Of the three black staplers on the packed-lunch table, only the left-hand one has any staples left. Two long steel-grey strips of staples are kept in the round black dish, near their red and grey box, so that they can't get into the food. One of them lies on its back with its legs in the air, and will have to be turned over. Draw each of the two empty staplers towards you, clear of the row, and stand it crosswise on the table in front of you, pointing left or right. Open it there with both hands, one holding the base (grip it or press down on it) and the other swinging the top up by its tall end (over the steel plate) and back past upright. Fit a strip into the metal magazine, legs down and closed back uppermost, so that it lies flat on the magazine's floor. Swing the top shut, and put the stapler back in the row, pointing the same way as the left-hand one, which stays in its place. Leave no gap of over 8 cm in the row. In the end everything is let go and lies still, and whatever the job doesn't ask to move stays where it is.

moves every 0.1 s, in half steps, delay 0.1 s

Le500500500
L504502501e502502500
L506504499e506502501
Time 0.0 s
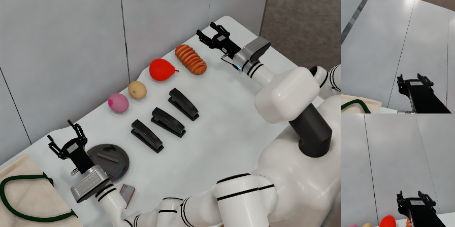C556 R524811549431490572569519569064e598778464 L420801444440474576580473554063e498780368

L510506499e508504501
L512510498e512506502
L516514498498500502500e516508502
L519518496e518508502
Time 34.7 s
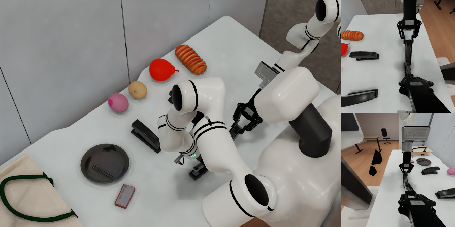C556 R547840467443565449433500575028e602738493 L523851446532591527565499424009e509725413

L500502500500500500538
L499502496500500502529
L500500498500500500509
L501498504
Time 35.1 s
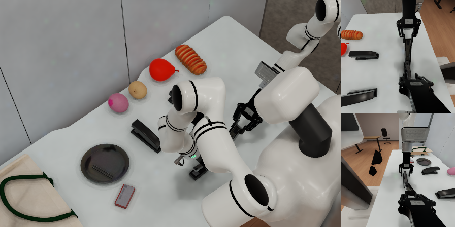C556 R547840467443565449433500574028e602738493 L523851446532591527565499424045e509725413

L499498504
hold
L496502497504500497500
L494502497507500493500
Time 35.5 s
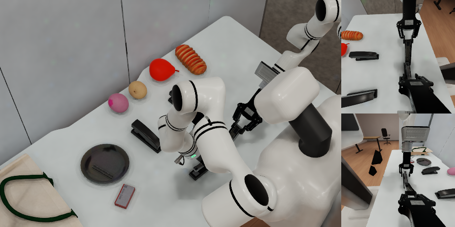C556 R547840467443565449433500574028e602738493 L523851446533590528564501423045e506726412

L491506491512496483500
L489510490519498476500
L480514485522494473500
L480516481522496471500
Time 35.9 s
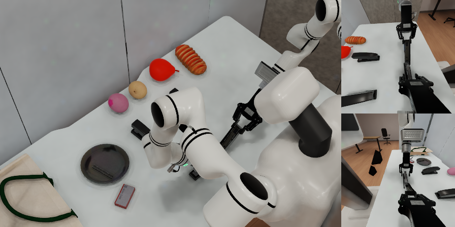C556 R547840467443565449433500574028e602738493 L521852445545580540564501423045e495734406

L483518480518496474500
L488516480515498478500
L498512484510498483500
L500514486505498491500
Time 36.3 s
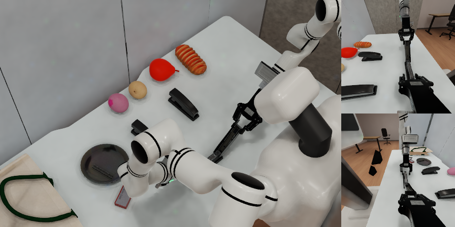C556 R547840467443565449433500574028e602738493 L517855443556567549566501425045e487748396

L501516492503500494500
L501516494
L505512495
L504510497
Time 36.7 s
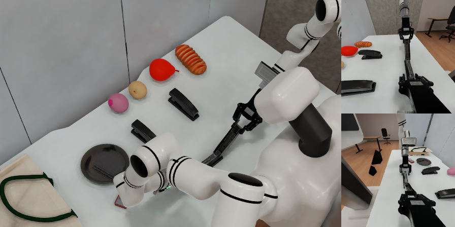C556 R547840467443565449433500574028e602738493 L517857442557565550566500425045e486754392

L502506498
L504502497
L504500499
hold
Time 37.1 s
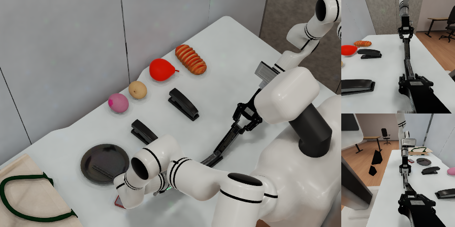C556 R547840467443565449433500574028e602738493 L517858441557565550566500425045e487755391

hold
hold
L502500500500500498460
L502500500500500498460
L500502498500500500469
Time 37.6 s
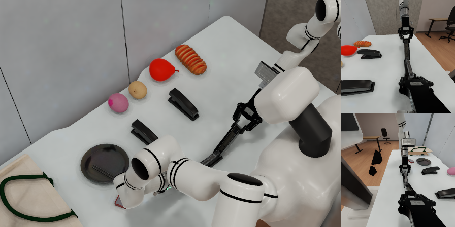C556 R547840467443565449433500575028e602738493 L517858442558565550566500425031e487755391

L500502498500500500470
L500500498500500500470
R491488491502500498500
R482476484505502495500
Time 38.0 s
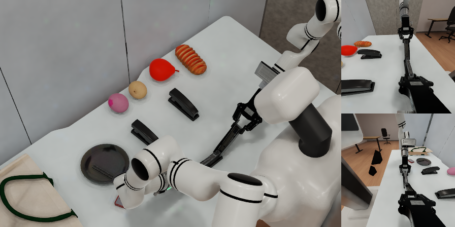C556 R547840466444566450434500575028e601735493 L517858442558564550566500425031e487755391

R467466473509502491500
R458462464511500489500
R453468461512498487500
R453476461512498487500
